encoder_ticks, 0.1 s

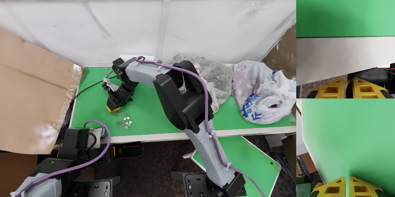R joints 36 143 109 -55 -49 -1, 305 147 12, -44 61 -66, 41 -52 -75, 0. L joints -9 56 5 -20 23 -17, 137 145 -21, 25 -42 -87, 1 -90 44, 5. Camera 69 13 561, 46 -5 -89, -6 -100 3
2459,3679,3289,1418,1495,2037,0,1948,2682,2105,1824,2304,1858,5

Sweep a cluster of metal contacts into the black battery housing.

2472,3619,3179,1462,1511,2048,0,1948,2682,2105,1824,2304,1858,0
